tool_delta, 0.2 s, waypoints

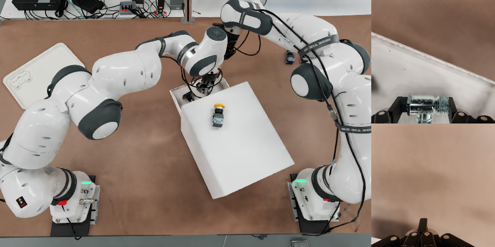R 165 939 688, -24 89 -37, 89 36 28, 0. L 98 925 541, 0 100 0, 71 0 70, 61. Camera 1024, -1 93 36, 100 1 0

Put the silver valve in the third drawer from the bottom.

R500500500 L501498450501500505460
